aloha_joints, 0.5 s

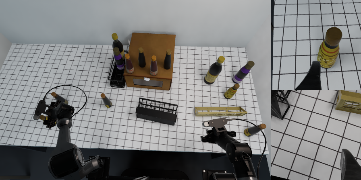R joints 6 48 -36 10 51 -13, 205 -252 178, 49 14 -86, 26 -97 -1, 24. L joints 24 82 -49 56 49 -92, 216 569 186, 5 75 -66, 100 -6 0, 69. Camera -6 2 1029, 42 13 -90, 11 -99 -10
[0.424, 1.431, -0.859, 0.974, 0.848, -1.612, 0.69, 0.113, 0.838, -0.625, 0.171, 0.887, -0.223, 0.24]

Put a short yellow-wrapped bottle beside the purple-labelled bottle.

[0.448, 1.459, -0.855, 1.018, 0.840, -1.654, 0.70, 0.113, 0.838, -0.625, 0.171, 0.887, -0.223, 0.24]
